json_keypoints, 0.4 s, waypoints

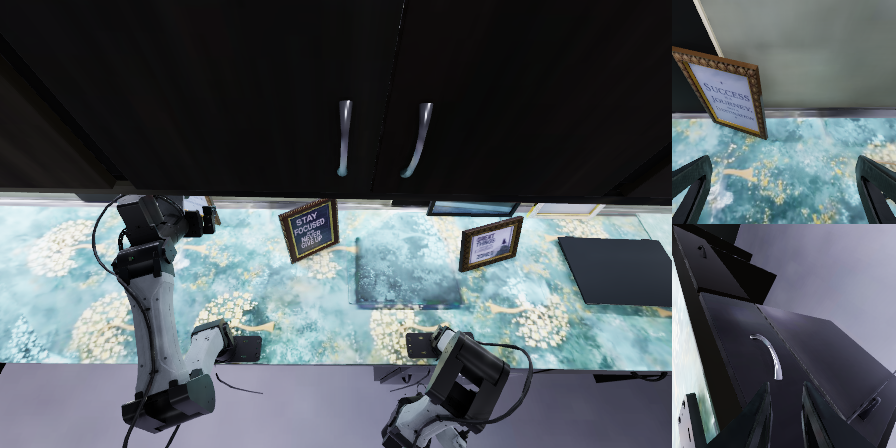R -148 -313 178, 6 -78 -62, -48 52 -71, 24. L 276 351 496, 84 -1 -54, -2 -100 -1, 98. Camera -158 13 1112, 53 -3 -85, -2 -100 2
{"right": {"points": [-155.4, -219.4, 252.5, -137.2, -324.5, 193.4, -158.1, -301.5, 162.3]}, "left": {"points": [175.0, 352.7, 560.2, 275.0, 292.2, 495.1, 277.5, 410.4, 496.5]}}

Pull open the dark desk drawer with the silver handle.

{"right": {"points": [-161.8, -313.7, 194.2, -100.6, -410.1, 151.0, -134.7, -408.7, 122.5]}}
